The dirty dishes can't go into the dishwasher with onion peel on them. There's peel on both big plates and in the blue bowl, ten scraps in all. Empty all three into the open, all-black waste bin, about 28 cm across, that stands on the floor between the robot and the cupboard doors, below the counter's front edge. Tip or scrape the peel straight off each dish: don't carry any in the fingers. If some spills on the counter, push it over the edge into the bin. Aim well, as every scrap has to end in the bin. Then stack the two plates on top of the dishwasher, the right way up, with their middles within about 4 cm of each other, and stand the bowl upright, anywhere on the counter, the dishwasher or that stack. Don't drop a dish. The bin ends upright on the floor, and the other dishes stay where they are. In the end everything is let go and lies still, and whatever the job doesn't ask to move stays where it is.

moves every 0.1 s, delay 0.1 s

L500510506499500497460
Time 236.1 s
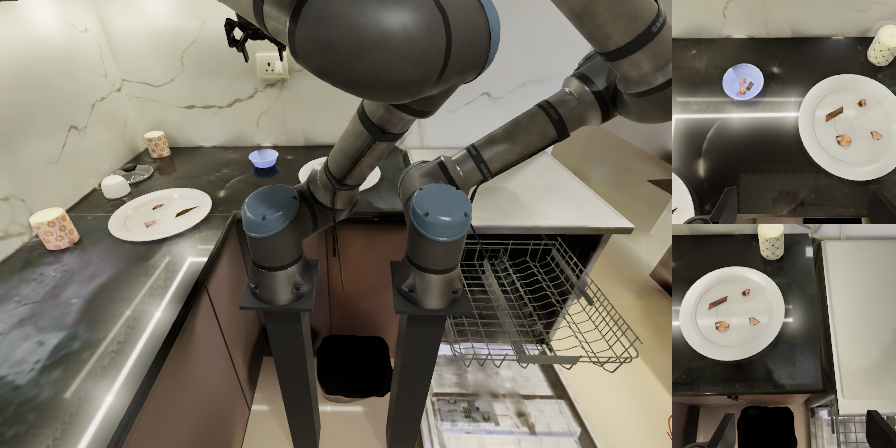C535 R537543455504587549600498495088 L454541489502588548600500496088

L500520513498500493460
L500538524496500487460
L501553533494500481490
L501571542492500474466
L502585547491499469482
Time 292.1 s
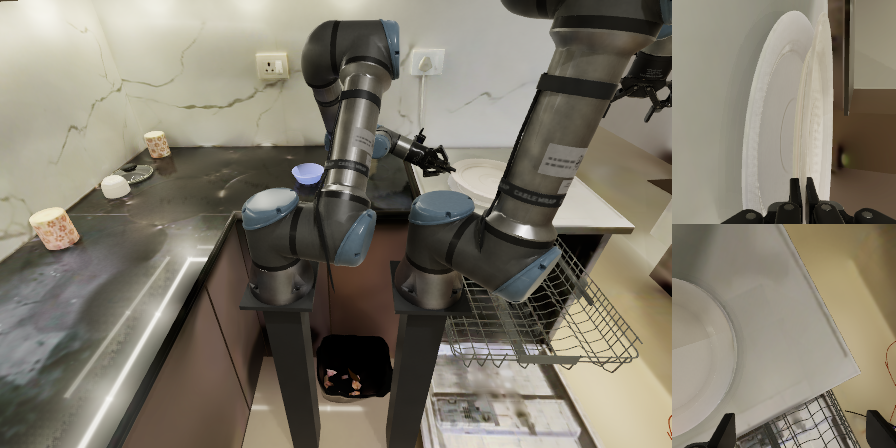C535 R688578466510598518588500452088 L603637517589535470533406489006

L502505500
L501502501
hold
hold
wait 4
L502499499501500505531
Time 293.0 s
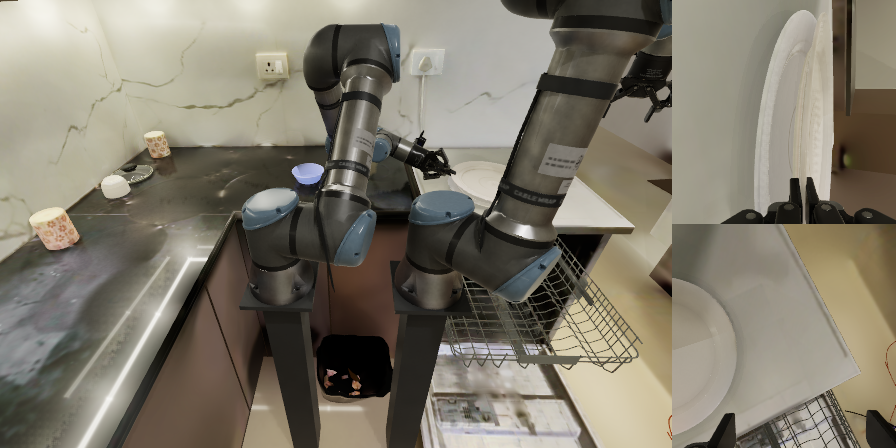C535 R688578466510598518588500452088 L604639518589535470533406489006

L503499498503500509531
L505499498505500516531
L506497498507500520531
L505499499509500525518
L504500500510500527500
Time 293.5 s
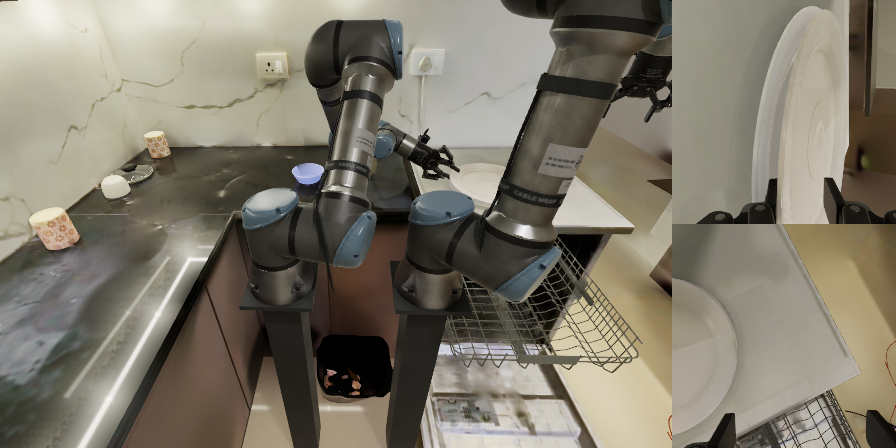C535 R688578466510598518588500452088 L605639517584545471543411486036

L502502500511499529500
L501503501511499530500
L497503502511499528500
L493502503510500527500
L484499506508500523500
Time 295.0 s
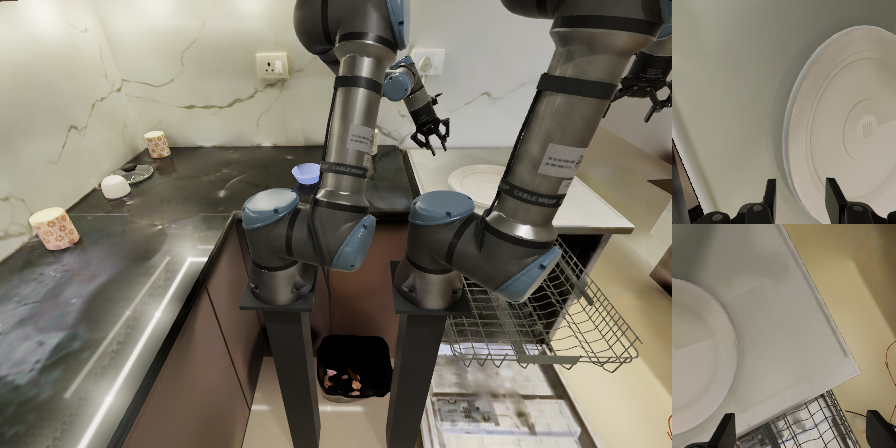C535 R688578466510598518588500452088 L588619523548586484582449473037

L494491502
L496495501
L497497501
L498498501
hold
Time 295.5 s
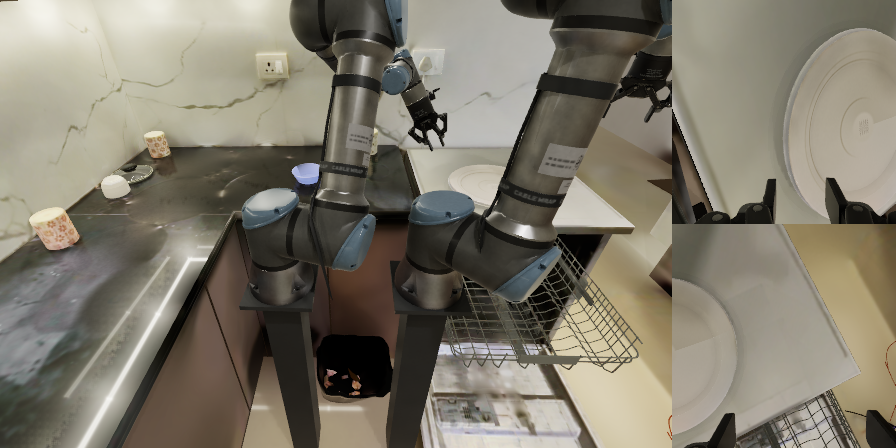C535 R688578466510598518588500452088 L586616523548586484582450473037

hold
hold
hold
hold
hold
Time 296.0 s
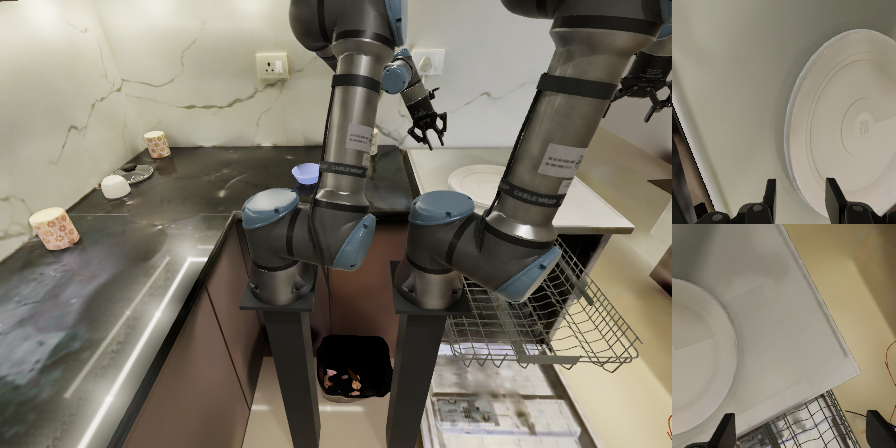C535 R688578466509598518588500452088 L586616523548586484582450473037

hold
hold
hold
hold
hold
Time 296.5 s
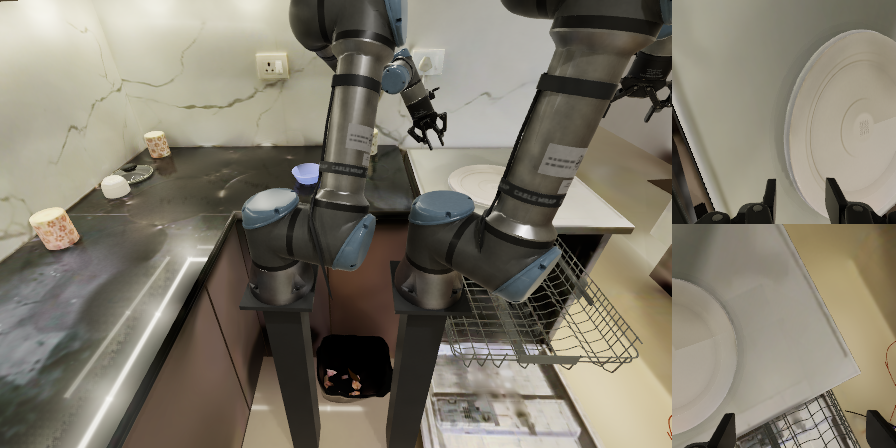C535 R688578466509598518588500452088 L586616523548586484582450472037

hold
hold
hold
hold
hold
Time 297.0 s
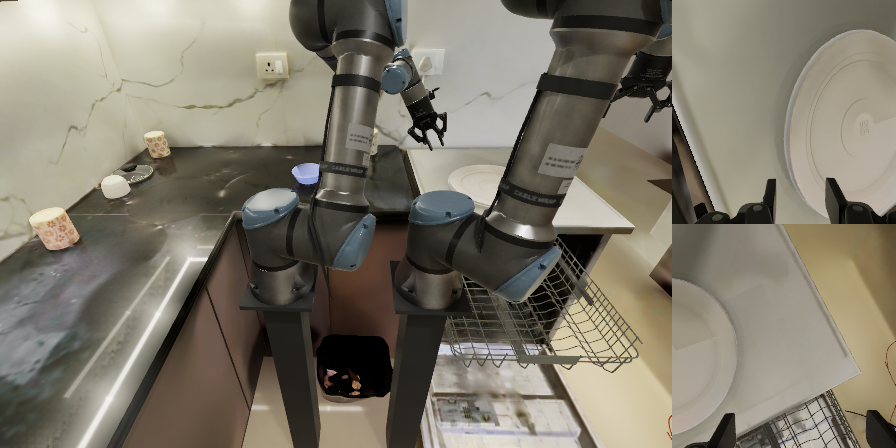C535 R688578466509598518588500452088 L586616523548586484582450473037

done
